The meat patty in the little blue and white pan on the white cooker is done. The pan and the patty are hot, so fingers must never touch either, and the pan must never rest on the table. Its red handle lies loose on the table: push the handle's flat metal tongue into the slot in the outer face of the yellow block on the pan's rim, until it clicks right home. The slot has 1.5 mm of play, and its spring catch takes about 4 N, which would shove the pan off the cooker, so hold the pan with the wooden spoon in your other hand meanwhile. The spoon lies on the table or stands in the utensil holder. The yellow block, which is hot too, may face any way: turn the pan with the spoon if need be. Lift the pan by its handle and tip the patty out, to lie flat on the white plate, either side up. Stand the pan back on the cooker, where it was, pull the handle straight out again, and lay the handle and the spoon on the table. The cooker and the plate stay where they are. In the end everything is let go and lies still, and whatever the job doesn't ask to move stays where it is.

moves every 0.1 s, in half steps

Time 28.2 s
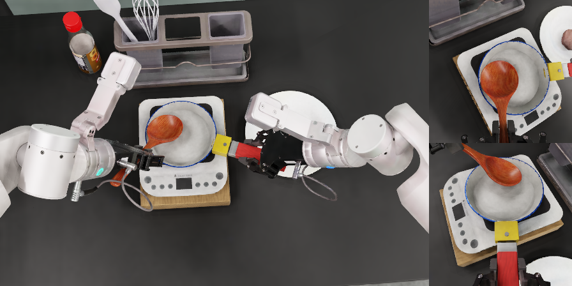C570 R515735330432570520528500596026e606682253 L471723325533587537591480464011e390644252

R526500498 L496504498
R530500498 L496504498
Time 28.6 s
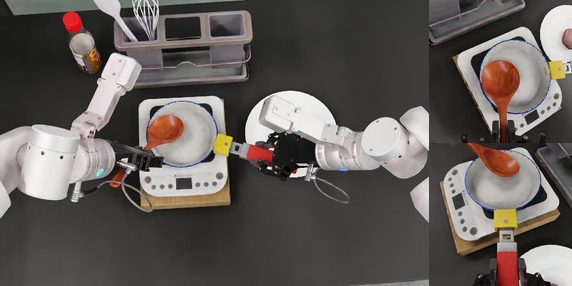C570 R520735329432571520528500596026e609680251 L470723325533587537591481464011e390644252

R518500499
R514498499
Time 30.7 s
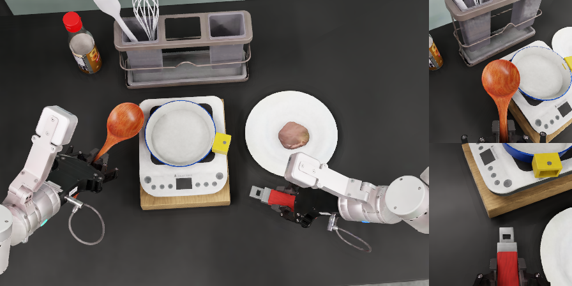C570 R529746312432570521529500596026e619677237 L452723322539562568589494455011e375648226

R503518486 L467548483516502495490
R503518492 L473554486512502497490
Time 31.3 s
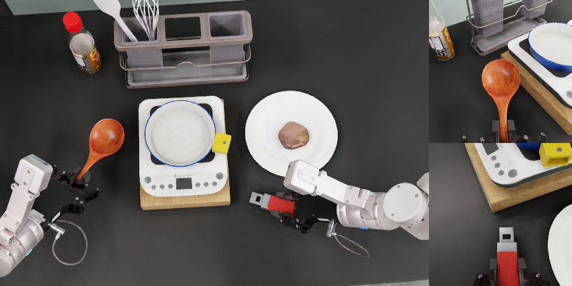C570 R530751311432570520529500596026e618678237 L442740320541549577588499453011e376656224

R500514498 L493560491508504497490
R500512498 L498552494
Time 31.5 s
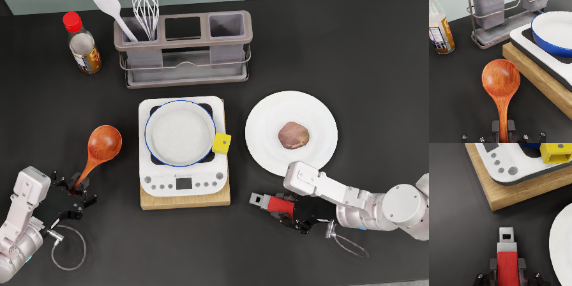C570 R529752311432570520529500596026e618679237 L440745320542547578588500452011e377658225

R500508500 L504546496502502498490
R500508500 L510532497
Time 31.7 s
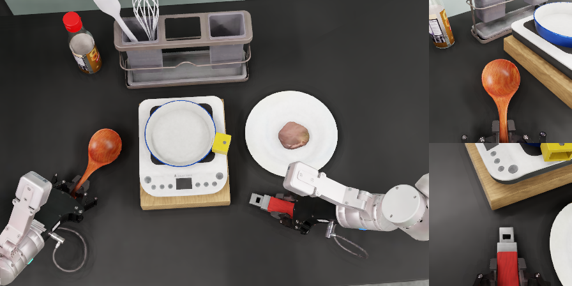C570 R530752311432570520529500596026e618679237 L440751319542546578588500452011e378661227

R500506500 L510520497
R500504500500500500515 L512504501500502498524
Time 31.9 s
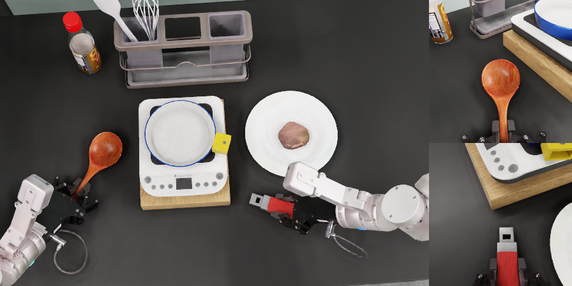C570 R530753311432570520529500596026e618679237 L440752319542546578588500452012e379662228

R500502500500500500515 L512498501502502498524
R500502498500498500513 L512498501500502498520
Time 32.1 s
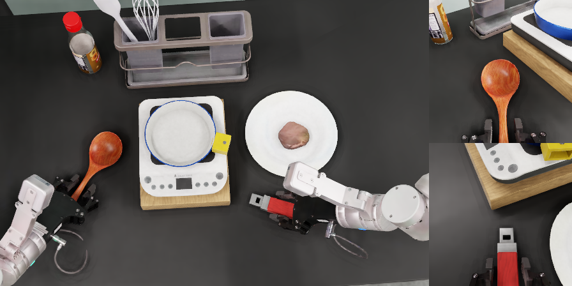C570 R530753311432570520528500596037e618679237 L440752319542546578588501452031e379662228

L510498501500500498505
L510496501
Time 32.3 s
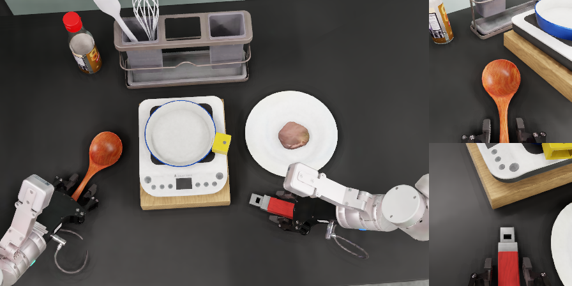C570 R530753311432570520528500596039e618679237 L440752319542546578588501453033e379662228

L512496499
L510498499
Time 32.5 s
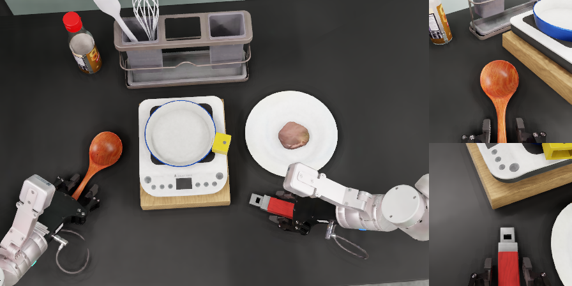C570 R530753311432570520528500596039e618679237 L441752319542546578588500452033e379662228

R504478500 L504478496
R508456499 L499456492
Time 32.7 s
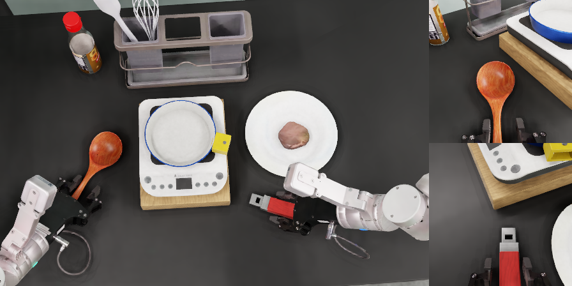C570 R530752310432571519528500596039e618679237 L442752318543546578588500452033e378661228

R514436499 L489438491
R516432497 L487434489
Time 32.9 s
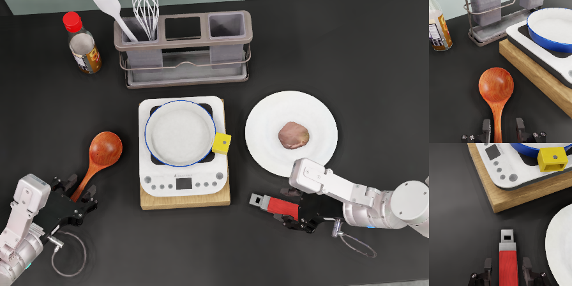C570 R531745310432570519528500596039e621675236 L440745317543546578588500452033e376657223

R520424496 L484428481
R522420496 L482424476
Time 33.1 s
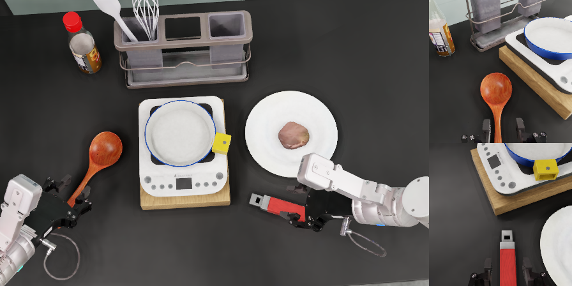C570 R533737309432570519528501596039e623671234 L439738314543547577588500452033e374654218

R516448499 L485450487
R506482500 L494478500
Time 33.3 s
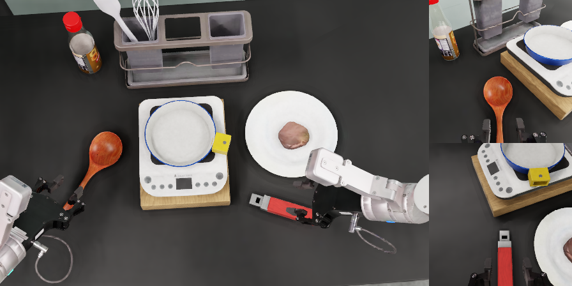C570 R535733310432570520528500596039e624668234 L438734313543546578588500452033e373652214

L500496502
hold
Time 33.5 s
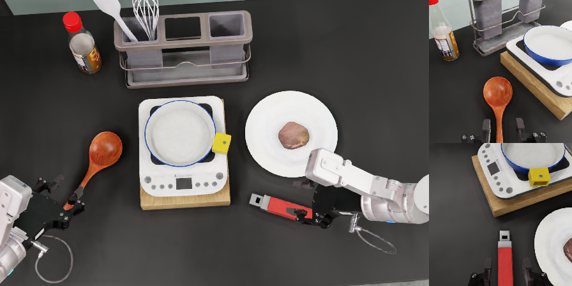C570 R535733309432570520528500596039e624668234 L438734313543546578588500452033e373652214

hold
hold
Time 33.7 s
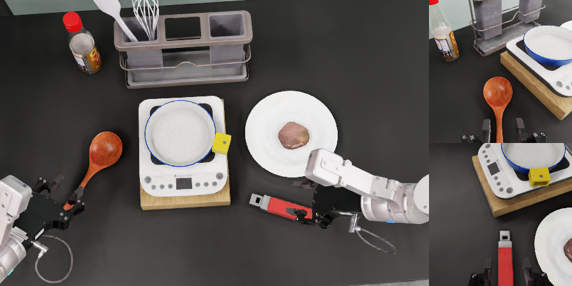C570 R535733309432570520528500596039e624668234 L438734313543546578588500452033e373652214

hold
hold
